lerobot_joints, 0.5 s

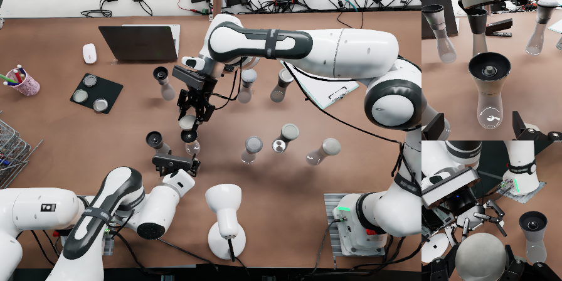R joints 18 45 43 -81 27 106 -87, 280 113 257, -73 40 -55, 62 72 -31, 65. L joints 1 -54 -98 -165 -11 173 -82, 209 142 142, 77 -14 -62, -17 -98 0, 89. Camera -44 18 1044, 32 2 -95, -1 -100 -2
{"right_j1.pos": 18.4, "right_j2.pos": 45.2, "right_j3.pos": 42.8, "right_j4.pos": -81.3, "right_j5.pos": 27.4, "right_j6.pos": 106.5, "right_j7.pos": -87.0, "right_grip.pos": 74, "left_j1.pos": 0.8, "left_j2.pos": -53.9, "left_j3.pos": -98.4, "left_j4.pos": -164.8, "left_j5.pos": -10.6, "left_j6.pos": 173.3, "left_j7.pos": -81.7, "left_grip.pos": 100}

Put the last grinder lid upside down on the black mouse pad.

{"right_j1.pos": 17.2, "right_j2.pos": 54.0, "right_j3.pos": 42.1, "right_j4.pos": -71.4, "right_j5.pos": 34.0, "right_j6.pos": 97.7, "right_j7.pos": -74.3, "right_grip.pos": 28, "left_j1.pos": -6.4, "left_j2.pos": -53.2, "left_j3.pos": -81.1, "left_j4.pos": -163.6, "left_j5.pos": -10.3, "left_j6.pos": 166.1, "left_j7.pos": -73.6, "left_grip.pos": 100}
